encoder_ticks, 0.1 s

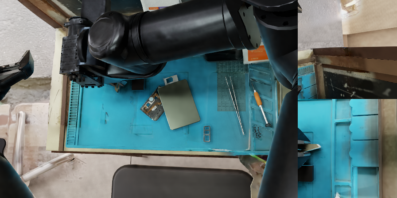R joints -73 -16 106 -99 -158 2 -72, 326 48 19, 0 1 -100, 0 -100 -1, 14. L joints 22 11 13 -160 30 82 10, 359 234 150, 81 -9 -57, -11 -99 -1, 107. Camera 145 -197 726, 18 23 -96, 3 -97 -23
1213,1862,3257,926,250,2074,1225,14,2301,2175,2195,225,2394,2984,2164,107

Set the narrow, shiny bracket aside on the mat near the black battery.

1215,1863,3259,927,252,2073,1227,27,2301,2175,2195,225,2394,2984,2164,107
